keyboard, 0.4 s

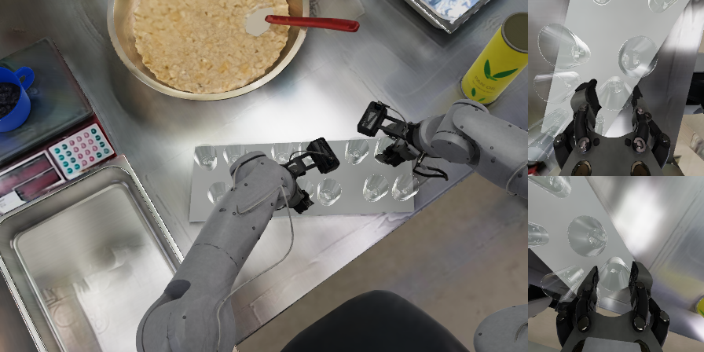R 272 1134 434, -37 91 21, 50 0 87, 55. L 81 1133 331, 37 91 21, 50 0 -87, 56. Camera 1194, 0 95 31, 100 0 0

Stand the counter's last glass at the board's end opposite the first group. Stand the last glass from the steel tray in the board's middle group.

R> r3 w1 z21 L> r3 w1 z20
